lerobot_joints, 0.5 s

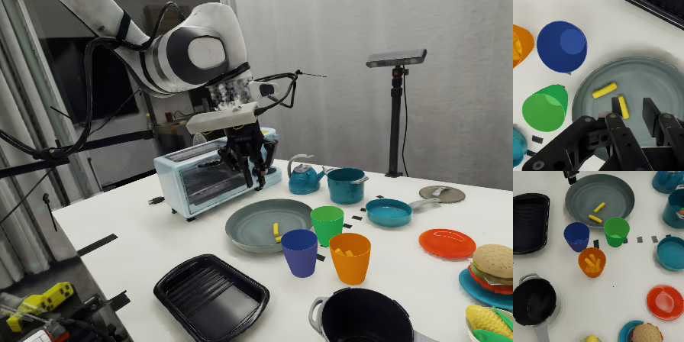R joints -1 10 0 -129 -3 143 -23, 557 -18 195, 6 -4 -100, -41 91 -6, 28. Camera 186 -450 414, 62 71 -32, 70 -69 -16
{"j1.pos": -1.0, "j2.pos": 10.0, "j3.pos": -0.3, "j4.pos": -128.7, "j5.pos": -3.2, "j6.pos": 143.0, "j7.pos": -22.7, "grip.pos": 31}

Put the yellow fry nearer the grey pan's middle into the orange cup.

{"j1.pos": -1.6, "j2.pos": 27.8, "j3.pos": 3.0, "j4.pos": -112.8, "j5.pos": -2.4, "j6.pos": 141.5, "j7.pos": -37.5, "grip.pos": 32}
